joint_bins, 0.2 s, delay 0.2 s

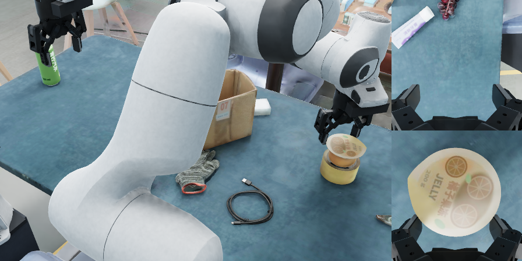R joints 1 33 -12 -102 9 133 73, 644 -363 93, -1 0 -100, -73 68 1, 79. L joints 0 -40 -1 -154 -1 112 45, 322 244 293, -4 0 -100, -100 1 4, 85. Camera -240 -511 796, 64 43 -64, 55 -83 0

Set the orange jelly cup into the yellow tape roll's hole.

128 132 128 129 129 131 127 180 128 128 128 128 128 128 128 255
